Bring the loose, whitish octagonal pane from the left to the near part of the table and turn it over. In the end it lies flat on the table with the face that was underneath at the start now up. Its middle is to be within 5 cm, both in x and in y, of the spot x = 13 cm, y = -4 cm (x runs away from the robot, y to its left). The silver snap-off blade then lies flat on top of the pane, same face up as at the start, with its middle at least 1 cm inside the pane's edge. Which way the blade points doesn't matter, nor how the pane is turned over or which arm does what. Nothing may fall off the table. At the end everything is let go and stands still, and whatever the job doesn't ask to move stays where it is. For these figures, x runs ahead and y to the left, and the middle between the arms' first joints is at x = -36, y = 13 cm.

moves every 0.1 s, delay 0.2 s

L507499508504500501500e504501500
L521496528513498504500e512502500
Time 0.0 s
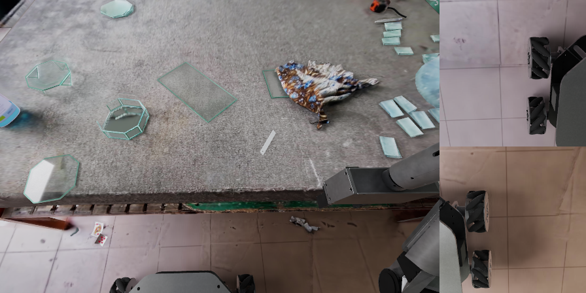C561 R572618280501600503600499501072e579600238 L349619275503600503600497501072e347602235

L540488547524498504500e522503499
L553476552530499503500e527503497
L553469543529500501500e526502497
L537476526519502500500e517501497
L514491507506501500500e505500499
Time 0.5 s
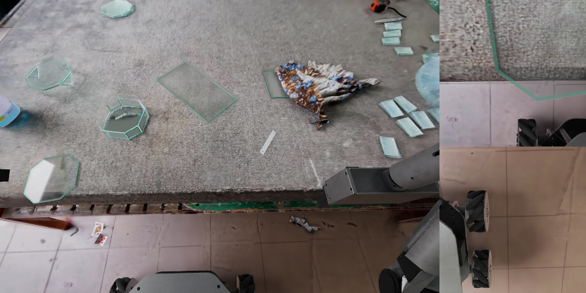C561 R572618280501600503600499501072e579600238 L372608299500588548600499501072e355603235

hold
L497502499
L497502499
L497502499
L498501500
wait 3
L500503502e498502497
L500512507501499500500e493505491
L500523512503499501500e486509482
